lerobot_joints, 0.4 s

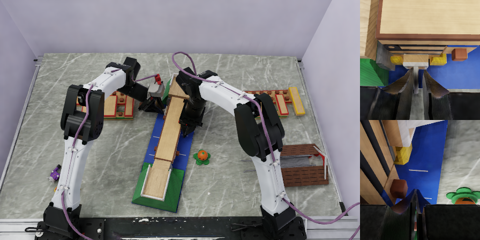R joints 31 127 99 -60 -8 48, 330 -48 41, -2 15 -99, -29 -95 -14, 0. L joints -19 144 114 -57 62 84, 433 33 35, -21 -86 -46, -97 24 -1, 11. Camera -189 9 974, 52 -4 -85, -2 -100 3
{"right_j1.pos": 30.8, "right_j2.pos": 126.8, "right_j3.pos": 98.9, "right_j4.pos": -60.2, "right_j5.pos": -8.2, "right_j6.pos": 48.2, "right_grip.pos": 0, "left_j1.pos": -18.6, "left_j2.pos": 143.9, "left_j3.pos": 114.3, "left_j4.pos": -57.3, "left_j5.pos": 62.3, "left_j6.pos": 84.1, "left_grip.pos": 13}

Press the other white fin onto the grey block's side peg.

{"right_j1.pos": 30.1, "right_j2.pos": 123.4, "right_j3.pos": 101.1, "right_j4.pos": -63.4, "right_j5.pos": -10.2, "right_j6.pos": 48.9, "right_grip.pos": 0, "left_j1.pos": -16.8, "left_j2.pos": 144.2, "left_j3.pos": 114.9, "left_j4.pos": -58.2, "left_j5.pos": 61.5, "left_j6.pos": 83.9, "left_grip.pos": 13}
